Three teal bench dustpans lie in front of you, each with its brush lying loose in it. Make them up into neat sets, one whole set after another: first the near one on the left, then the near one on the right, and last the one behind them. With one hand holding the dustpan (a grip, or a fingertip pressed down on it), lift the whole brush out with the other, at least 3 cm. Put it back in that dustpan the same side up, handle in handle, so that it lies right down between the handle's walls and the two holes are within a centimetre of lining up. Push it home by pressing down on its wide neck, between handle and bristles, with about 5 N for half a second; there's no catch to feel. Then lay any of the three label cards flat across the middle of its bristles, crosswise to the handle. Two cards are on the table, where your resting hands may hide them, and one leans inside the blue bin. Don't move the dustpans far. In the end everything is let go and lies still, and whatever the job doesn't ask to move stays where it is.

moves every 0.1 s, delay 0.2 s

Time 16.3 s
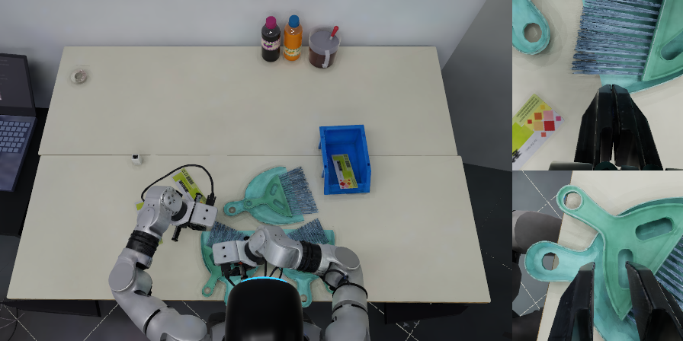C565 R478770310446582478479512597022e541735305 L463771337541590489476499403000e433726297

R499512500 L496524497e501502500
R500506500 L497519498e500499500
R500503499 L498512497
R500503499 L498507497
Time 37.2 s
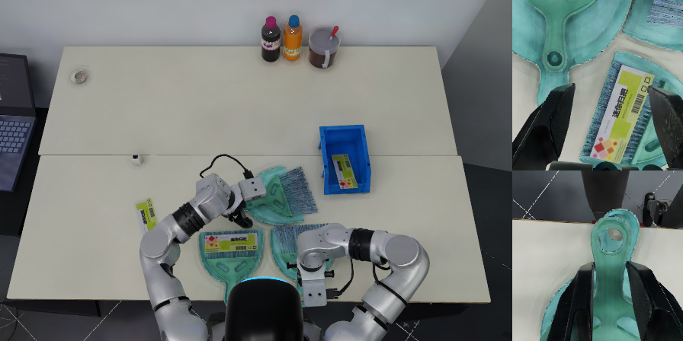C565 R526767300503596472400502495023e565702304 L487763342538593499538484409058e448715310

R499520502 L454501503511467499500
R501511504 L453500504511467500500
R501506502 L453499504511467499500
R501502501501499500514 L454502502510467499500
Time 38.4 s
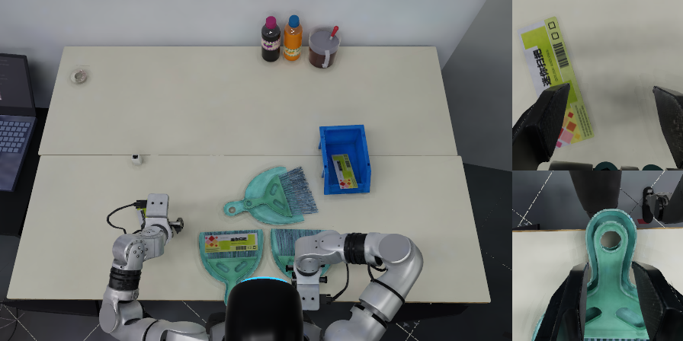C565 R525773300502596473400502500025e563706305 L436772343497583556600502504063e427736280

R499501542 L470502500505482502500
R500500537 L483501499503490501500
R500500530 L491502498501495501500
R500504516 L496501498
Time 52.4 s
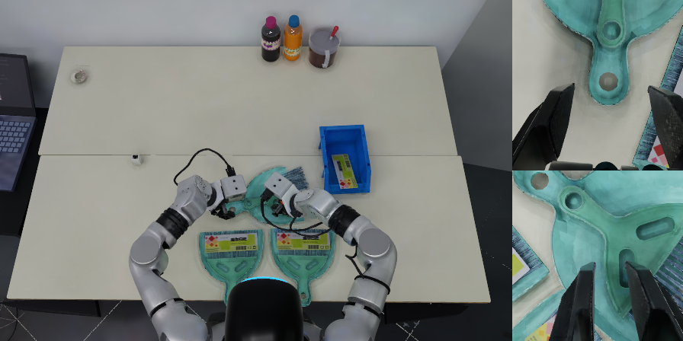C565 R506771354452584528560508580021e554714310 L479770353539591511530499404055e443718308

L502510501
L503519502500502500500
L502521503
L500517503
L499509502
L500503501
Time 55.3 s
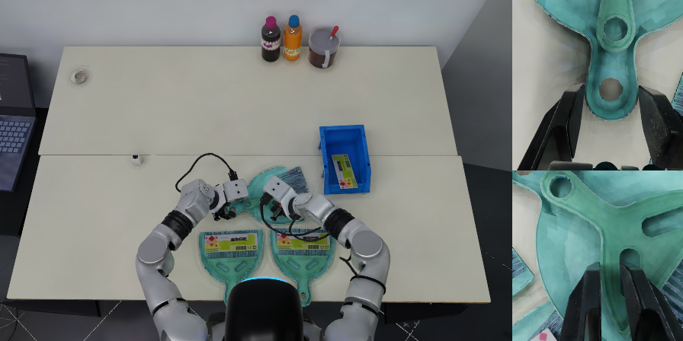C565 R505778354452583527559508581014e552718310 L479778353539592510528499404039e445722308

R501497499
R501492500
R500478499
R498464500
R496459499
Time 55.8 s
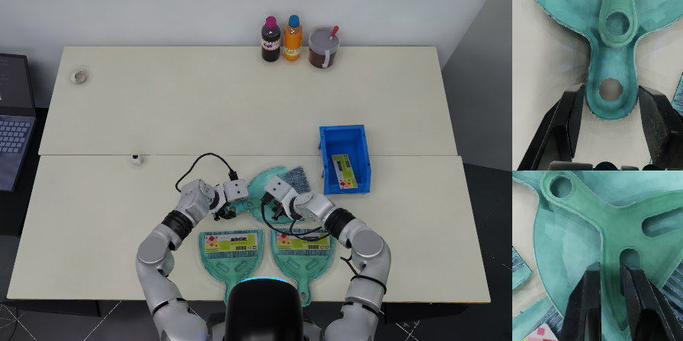C565 R507777354453584527559507580014e552717310 L479778353539591510528499404039e446722308

R496462498
R496476498
R497488499
R496495500
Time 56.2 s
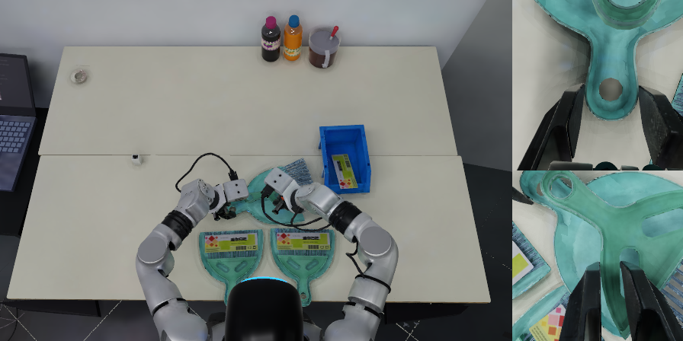C565 R507765355454584527559507580014e554710310 L479778353539591511528499404039e446722308

R496495500
R496495501
R496495501
R498496501
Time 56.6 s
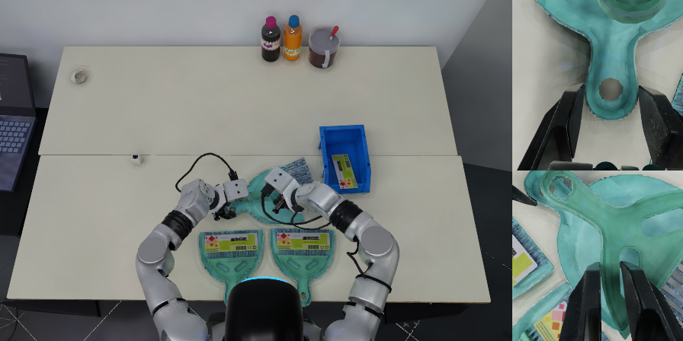C565 R507764354454584527559507580014e554709310 L479778353539591511528499404039e446722308

R498497500
R499498500
hold
hold
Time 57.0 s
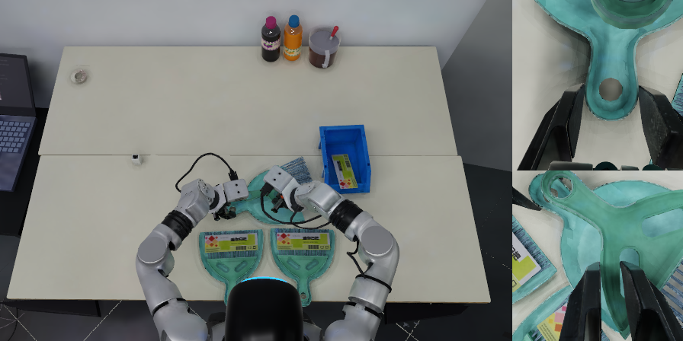C565 R506763355453584527559508580014e554709310 L479778353539591511528499404039e446722308

hold
hold
L500500500500500500517
L499500500500500500517
L499501500500500500513
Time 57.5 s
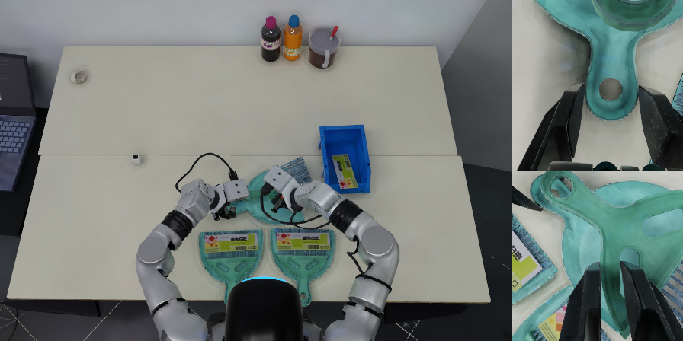C565 R506763354452584527559508581014e554709310 L479778353539591511528499404041e446722308

hold
hold
hold
hold
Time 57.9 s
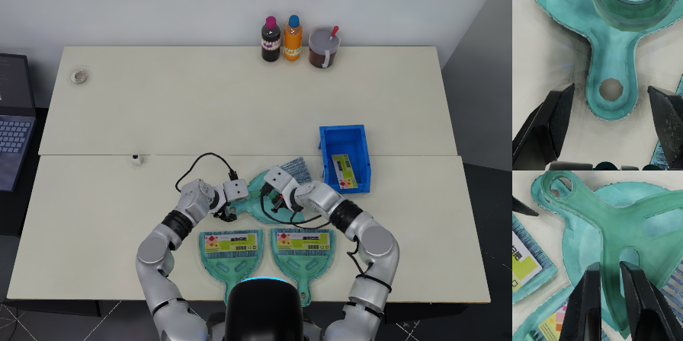C565 R506763354452584527559508580014e554709310 L479778353539591511528499404055e445721308

L500494500
L500487499
L494473497
L489463496
R490504497 L474456493500500500527
R480508494499500501490 L464454491499501499527
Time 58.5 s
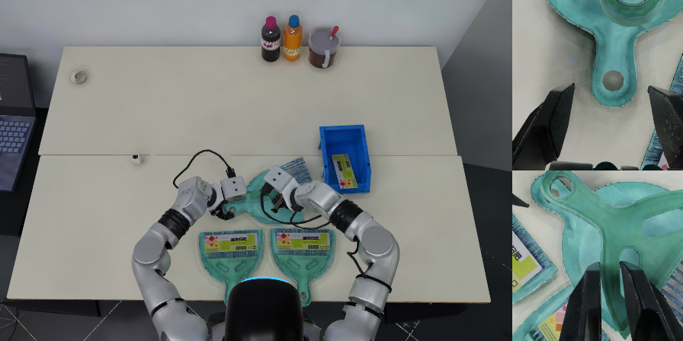C565 R506763355452584527559508580014e553709310 L477772354538592512529500404055e443718307

R470513490 L453469492499501499515
R467517489 L451485494
R476521493 L459497497
R487525497 L464500498
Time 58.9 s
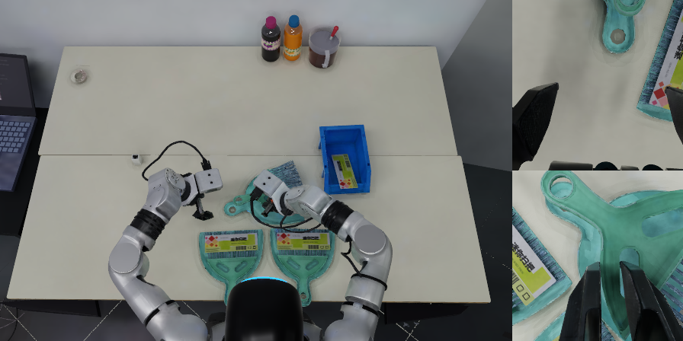C565 R499766352452584526558508581014e550711311 L463758351539591511529499404081e435711303

R497523501 L481501499
R500520501 L490501499
R501512501 L496502499
R500507500 L498503499
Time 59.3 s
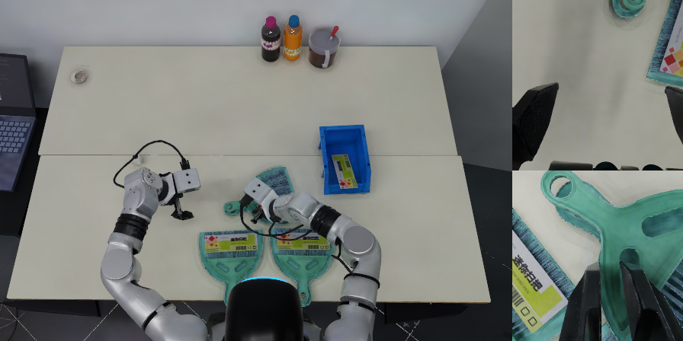C565 R494773351451583526559510580014e546716312 L453757351540591511528500404081e432710300

R500505499500499500514 L498503499
R500504499500499500505 L498503499
R500504498 L499502499
R501504498
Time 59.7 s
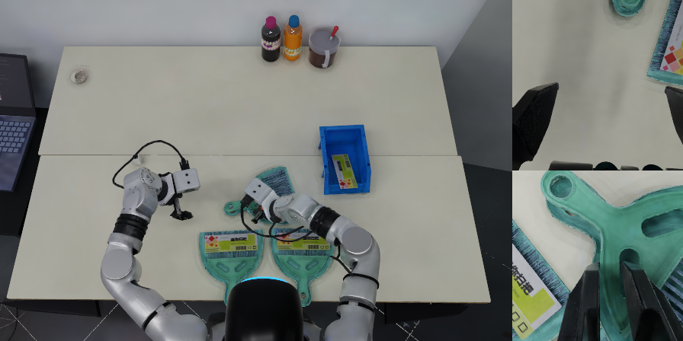C565 R494774351451583527559509580018e546717312 L453757351540591511527499404081e432710300

R500503499
R500502500
hold
R500493499
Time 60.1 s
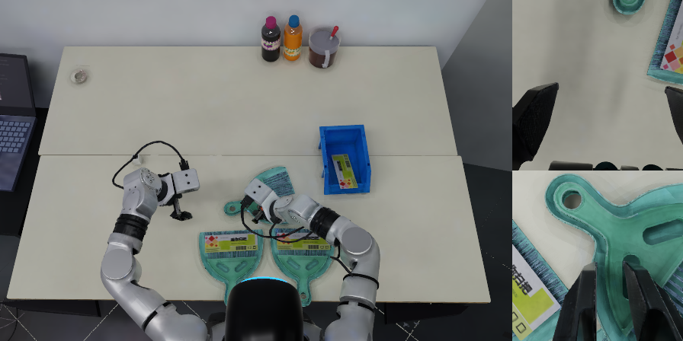C565 R494775351451583527559509580019e546717312 L453758351539591511528499404081e432710300

R500485499
R506486510499500500481
R509492519499500501481
R513499525500501500493
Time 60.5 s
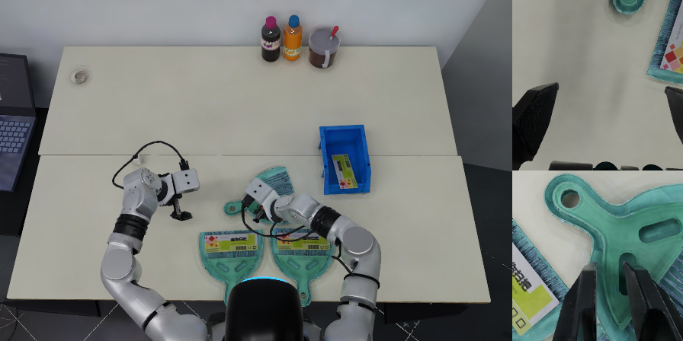C565 R494773351451583526558508581013e546716312 L453758351539591510528499404081e432710300

R514501524
R508504516
R505507509
R503509504
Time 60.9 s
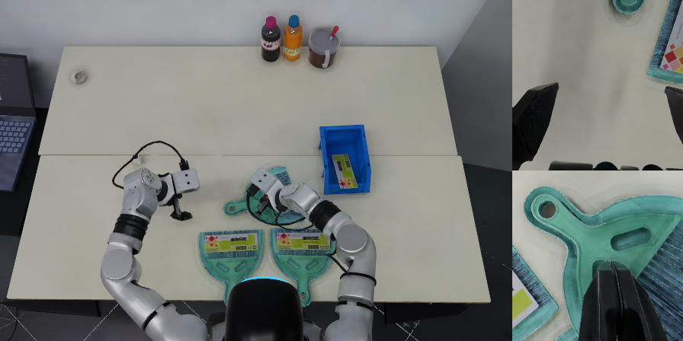C565 R497773358451583525558510581000e543715313 L453758351539591510528499404081e432710300

R502510501
R502510501
R501511501
R501507502
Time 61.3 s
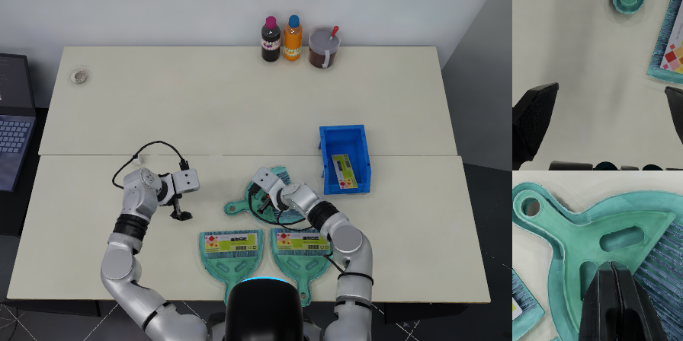C565 R498776359451583526559510580000e542717313 L453758351539591510528499404081e432710300

R502504501
R503504499
R503504499
R504504499
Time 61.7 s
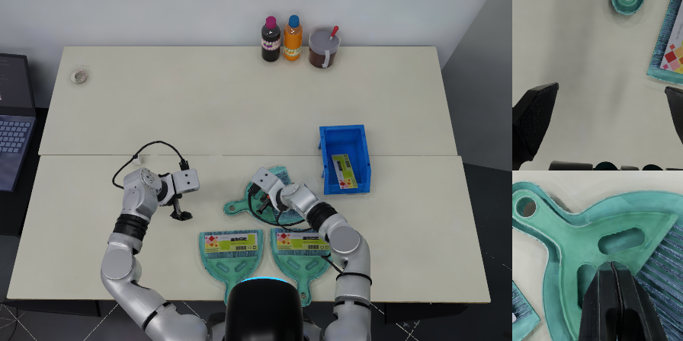C565 R497777360450582527558509581000e541718312 L453758351539591510528499404081e432710300

R503504499
R503504499
R503504499
R503503498
R503503498
R503504498
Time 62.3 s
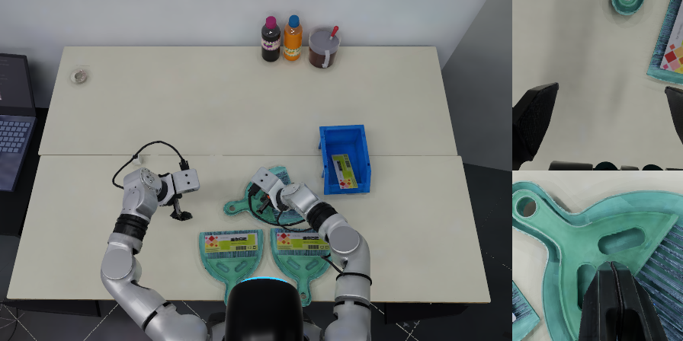C565 R497777360450582526558510581000e541718312 L453758351539591510528499404081e432710300

R504504499
R503503499
R503496499
R503488499
R503481498
R499474500
R510478502499507501540
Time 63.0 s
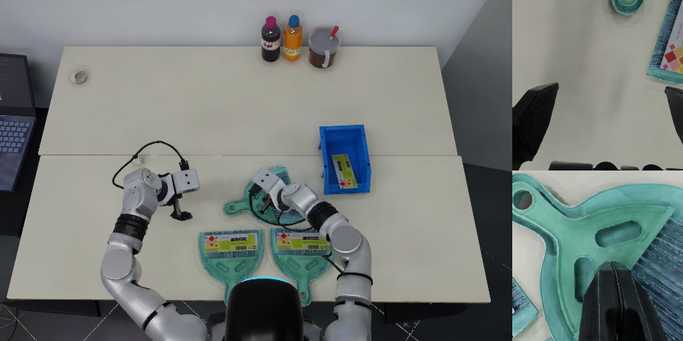C565 R499776359452584526559508580000e542717313 L453758351539591510528499404081e432710300

R524484504498514500540
R543485506498523499540
R553485506497528498534
R558484505497531498521
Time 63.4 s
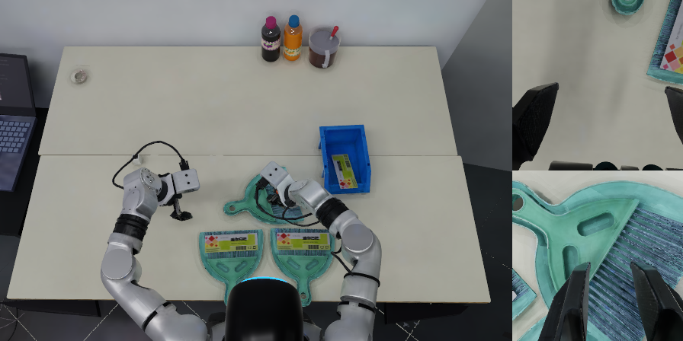C565 R507770361458585531568507573036e547713312 L453758351539591510528499404081e432710300

R557483505496531498509
R558483506497531498500
R559483507497531498500e515502492
R557485507497530499500e511504494
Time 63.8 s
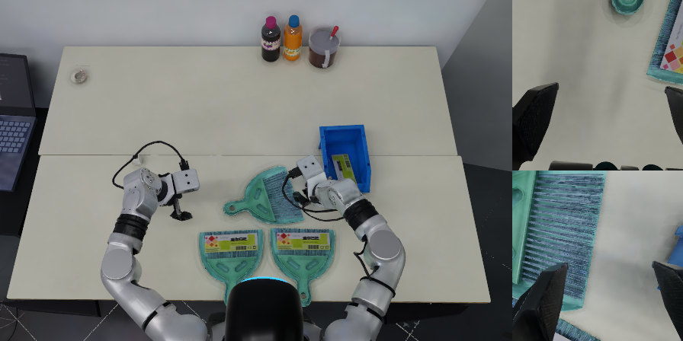C565 R529766363476588541590504543063e558711308 L453758351539591510528499404081e432710300

R552484508498528499500
R543484508500522498500
R533488505500517499500
R516491503500509501500
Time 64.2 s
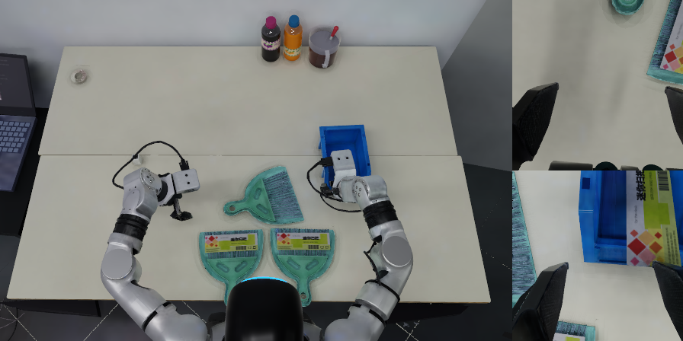C565 R548763364494591542599502510063e561711307 L453758351539591510528499404081e432710300

R506493503501504501500
R500495502
R498496502
R497496502
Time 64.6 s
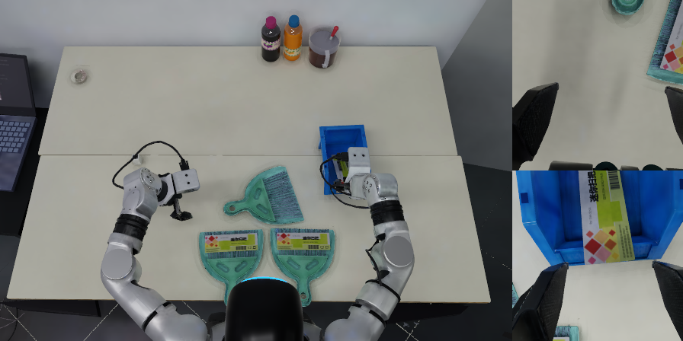C565 R555761365500591541600500499063e561710307 L453758351539591510528499404081e432710300

R498496502
R498496502
R499497501
R499497501
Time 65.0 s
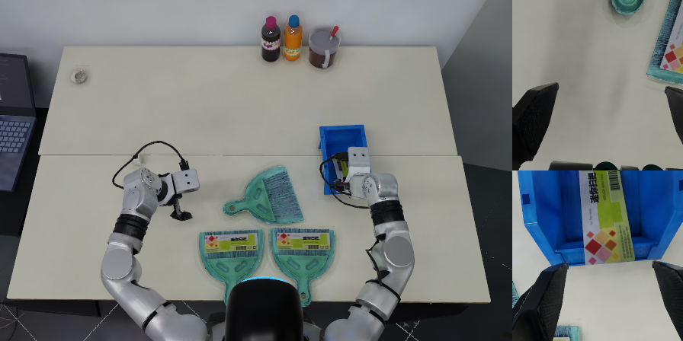C565 R555761365500591542600500499063e562710306 L453758351539591510528499404081e432710300

R499498501
hold
hold
hold
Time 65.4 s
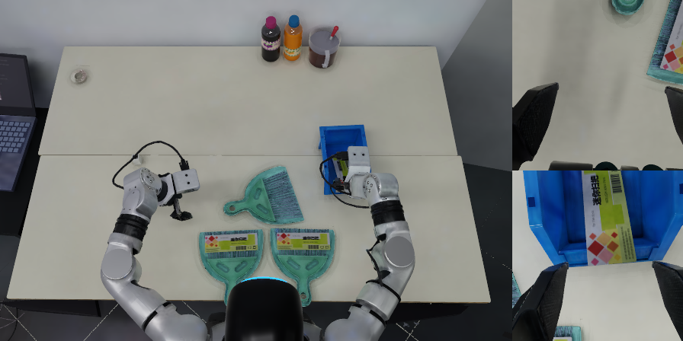C565 R554760365499590543600501499063e561710306 L453758351539591510528499404081e432710300

hold
R501512502500496500500
R502523504499492501500
R505527503499493499500
R507525500499496498500
R504514500
R502508499
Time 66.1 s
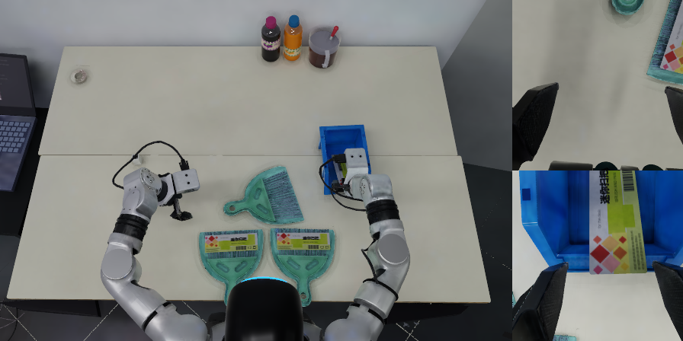C565 R554766366494590542600503506063e560712307 L453758351539591510528499404081e432710300

R502504499499500499471
R502504498499500499471
R502504498499500499482
R502503498499500498490
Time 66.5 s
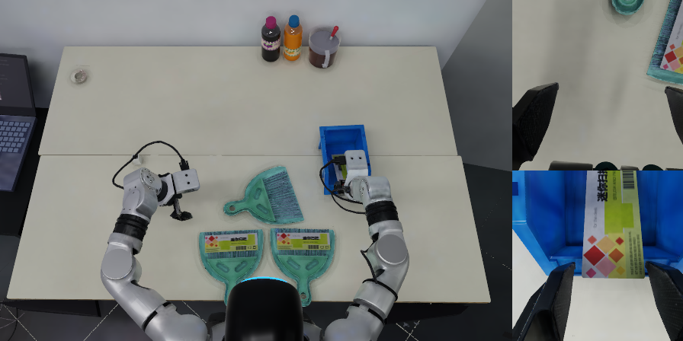C565 R554768367494590543600503507049e560713307 L453758351539591510528499404081e432710300

R503503498499500499490
R502503498499500499490
R502497498
R502490498
R501485494506500500490
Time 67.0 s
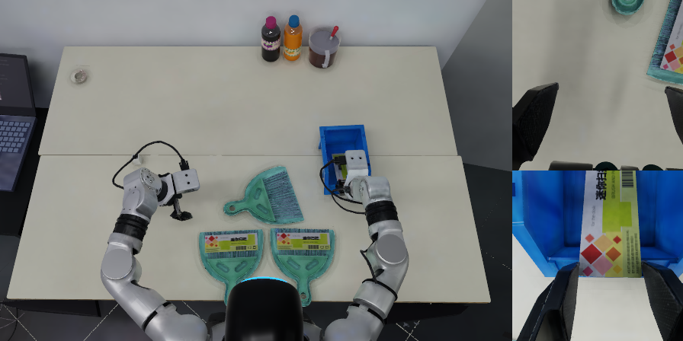C565 R554768367494590543600503507045e560713307 L453758351539591510528499404081e432710300

R499481492514500502490
R492474490523498505490
R483468490527496506490
R467463489528494506490e527518461
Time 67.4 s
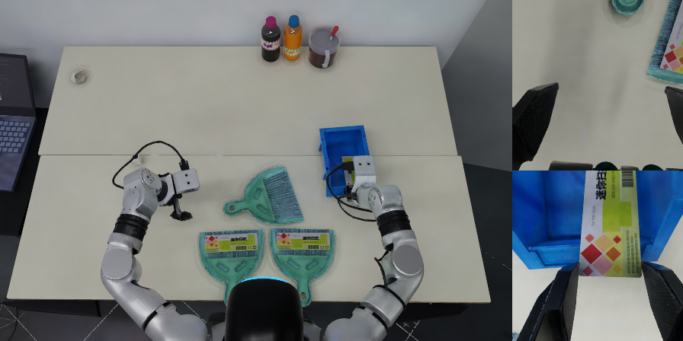C565 R559767362499588548600499505045e568714301 L453758351539591510528499404081e432710300

R452462488527492506490e515521470
R434466490520490505490
R432468492514490502490
R426487489505489502490
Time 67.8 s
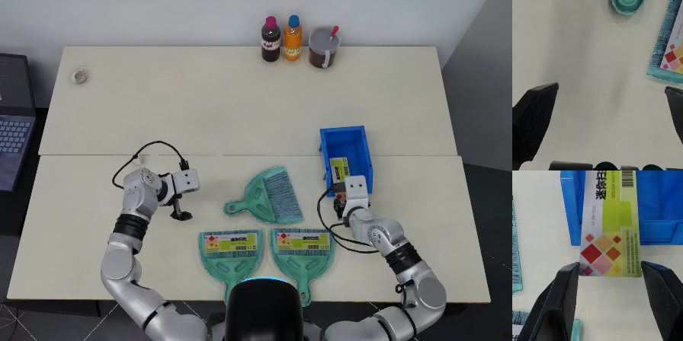C565 R549762355492574567599500512045e576721289 L453758351539591510528499404081e432710300

R431502485501489501490
R448524486500492500490e472534511
R463536490500494500490e476536500
R480533497502497499490
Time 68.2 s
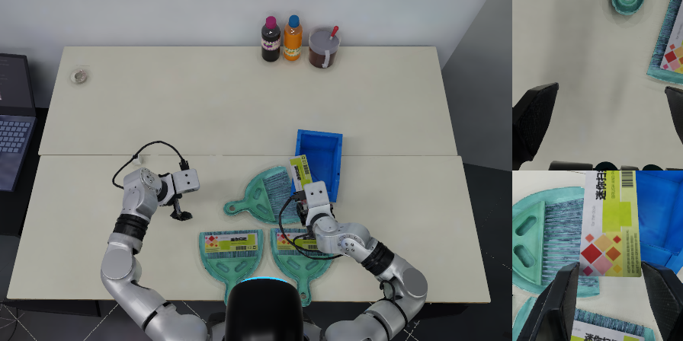C565 R524759351482569570597501525045e570728294 L453758351539591510528499404081e432710300

R488529497
R495519497
R497509498
R498501499
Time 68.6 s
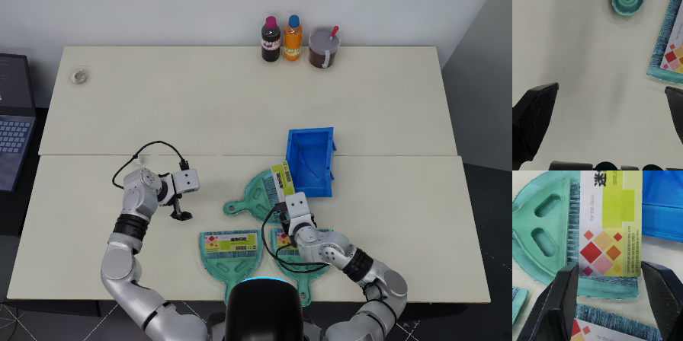C565 R516769350479568570596499529045e564736294 L453758351539591510528499404081e432710300

R498500499
R498499499
R498499499
R498499500
R498499500
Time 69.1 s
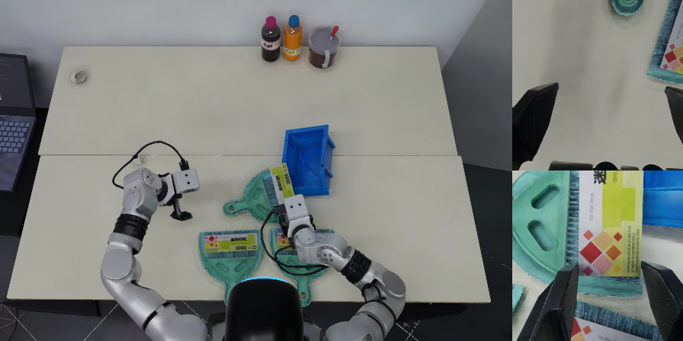C565 R516771349480569570596499529045e564737293 L453758351539591510528499404081e432710300

R499498500
R500498501
hold
hold
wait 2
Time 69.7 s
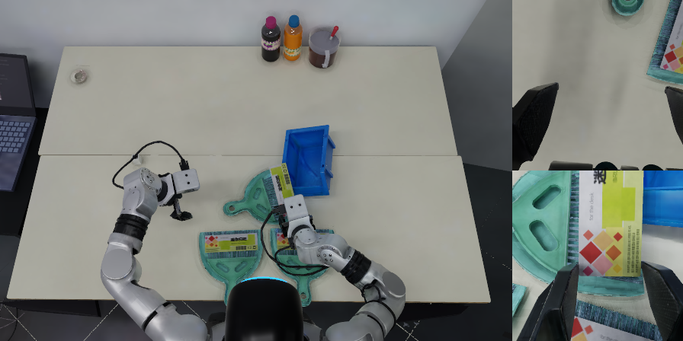C565 R516771349479569570596499529045e564738293 L453758351539591510528499404081e432710300

R500505500496497502490
R500510501493494505490
R501515501492494504490
R503518500493496502490
R503513499496498500490
R503509499
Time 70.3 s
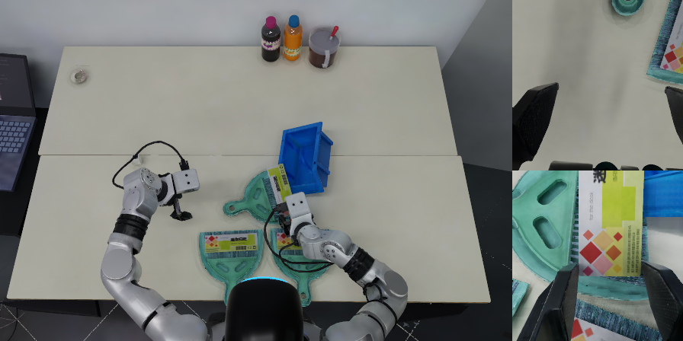C565 R515773350471571564594507535045e564737294 L453758351539591510528499404081e432710300

R503505499499500499514
R502504499499501499512
R502504499499501499508
R502503499
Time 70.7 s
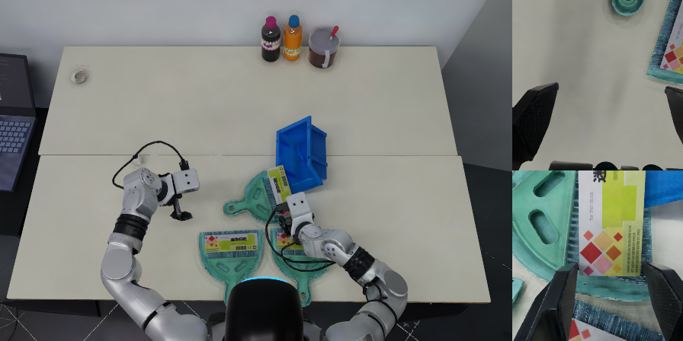C565 R516775350470572562593508536051e564737294 L453758351539591510528499404081e432710300

R501502499
hold
R500496499
R500491500
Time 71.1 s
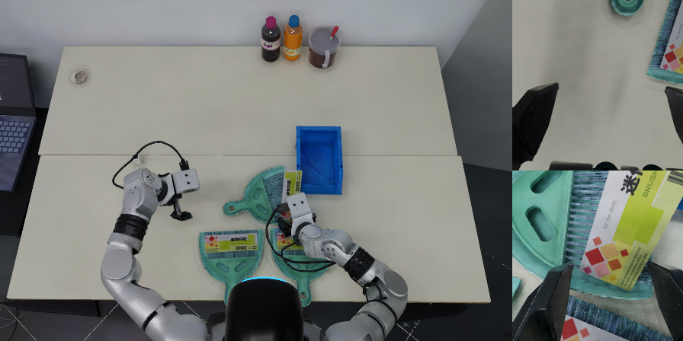C565 R516776349471573562593507535055e564737294 L453758351539591510528499404081e432710300

R500477497500499501527
R501465496501499501527
R505458487501500501516
R507457479
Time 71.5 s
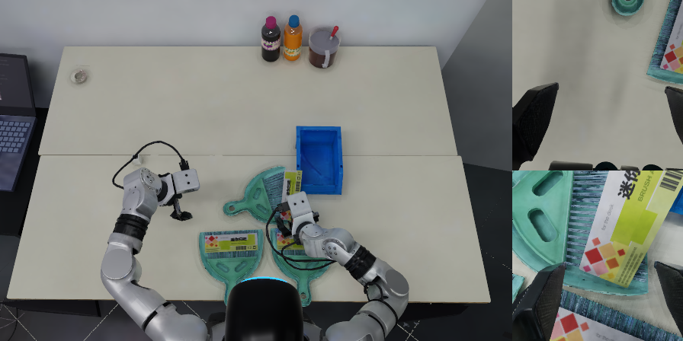C565 R517772349472574562594506535073e565735294 L453758351539591510528499404081e432710300

R507463479
R504471482e505505491
R501484489e499511493
R502489496
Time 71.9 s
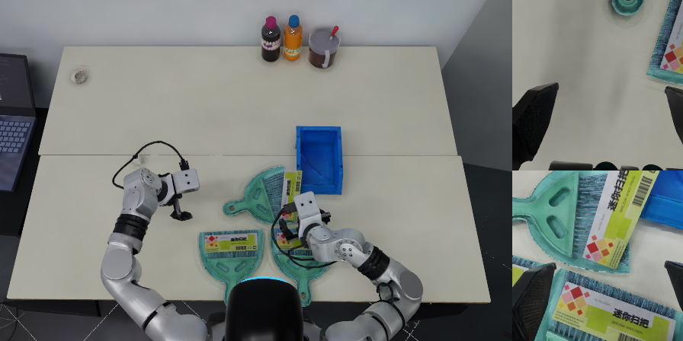C565 R520760343473573563594506534082e570731293 L453758351539591510528499404081e432710300

R504492501
R500496499
R500497499
R500498499
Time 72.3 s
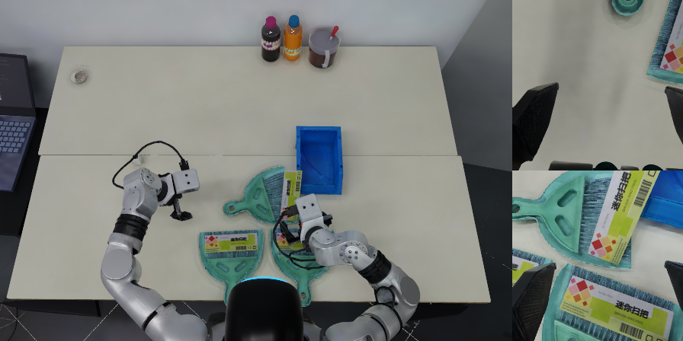C565 R520757342471572563593507535082e569733291 L453758351539591510528499404081e432710300

hold
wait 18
R498506505503505502478
R496512510506510503478
R496521521513520504487
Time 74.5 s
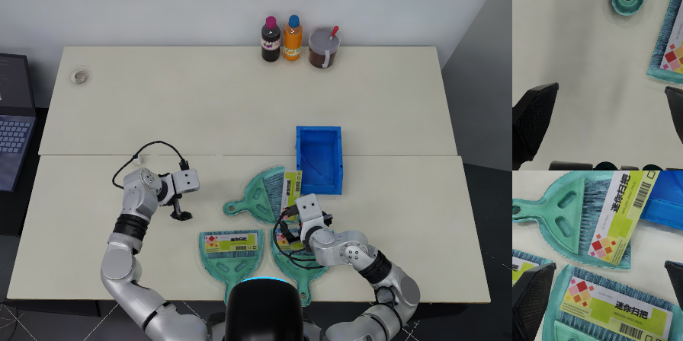C565 R520757342470572563593508535077e568735291 L453758351539591510528499404081e432710300

R499524530519527503500
R500525532520528503500
R503522532520525500500
R503518525514516498500
